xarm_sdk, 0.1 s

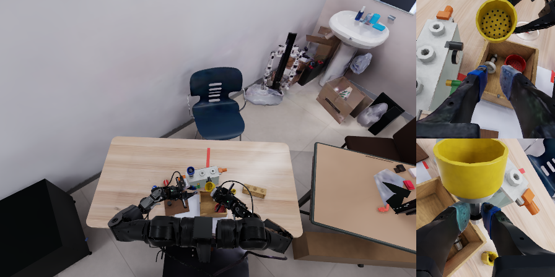R 268 -34 167, 65 55 -53, 76 -49 42, 12. L 247 67 203, 30 -85 -43, -93 -36 6, 13. Camera -161 -4 1321, 54 1 -84, 4 -100 1
right.set_servo_cartesian([267.8, -33.9, 166.8, 141.6, -47.4, 87.3])
right.set_gripper_position(111)
left.set_servo_cartesian([247.1, 67.2, 202.6, 172.5, -64.0, -62.0])
left.set_gripper_position(119)

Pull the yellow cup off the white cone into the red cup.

right.set_servo_cartesian([237.4, -49.2, 157.6, 142.2, -39.2, 92.2])
right.set_gripper_position(0)
left.set_servo_cartesian([248.7, 25.7, 218.1, 172.1, -66.5, -65.5])
left.set_gripper_position(118)
